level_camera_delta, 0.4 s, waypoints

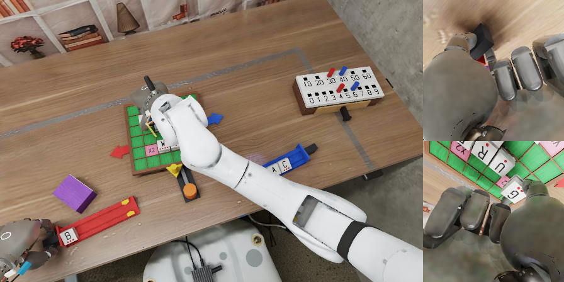R -181 688 401, -1 100 2, 22 2 -97, 30, tips -62 -144 230, -60 -184 231, -30 -138 133, -6 -138 135, 8 -150 123. L -397 761 90, 0 100 0, -46 0 89, 16, tips -60 153 217, -62 179 220, -35 150 122, -17 156 123, 5 158 114. Camera 783, 0 90 44, 100 0 0

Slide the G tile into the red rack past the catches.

R502490434517490507492i500499500 L503500499500498500495
